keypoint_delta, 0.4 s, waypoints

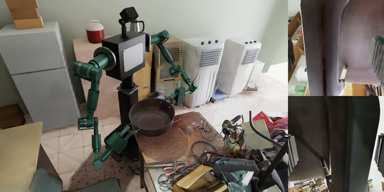R -100 878 859, 67 -38 64, -28 -92 -26, 66. L 218 837 1161, -72 -13 -68, -9 99 -10, 66. Base. Camera 1015, 0 56 83, 100 0 0

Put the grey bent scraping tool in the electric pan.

R464495465497531500515532517 L537484536508540506490530489 B500500500
